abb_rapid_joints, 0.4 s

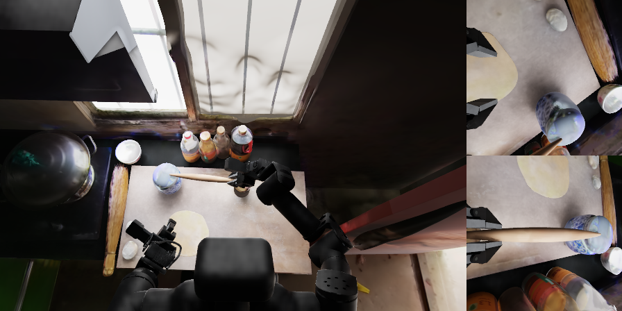R joints -30 -20 46 -98 16 50 67, 444 5 144, 5 57 -82, 100 -9 0, 18. L joints 48 1 9 -146 75 35 60, 245 254 139, 52 11 -85, 72 -59 36, 59. Camera 77 7 1286, 39 0 -92, 2 -100 1
T_ROB_R: MoveAbsJ [-30.0,-20.1,45.6,-97.8,16.1,49.5,67.1], vmax, fine, tool0;
T_ROB_R: g_MoveTo 17.9;
T_ROB_L: MoveAbsJ [47.6,1.3,9.4,-146.0,75.4,34.6,60.4], vmax, fine, tool0;
T_ROB_L: g_MoveTo 59.0;

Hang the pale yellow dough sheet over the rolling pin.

T_ROB_R: g_MoveTo 0.0;
T_ROB_L: MoveAbsJ [47.3,0.7,2.0,-143.5,81.7,20.5,74.7], vmax, fine, tool0;
T_ROB_L: g_MoveTo 44.2;
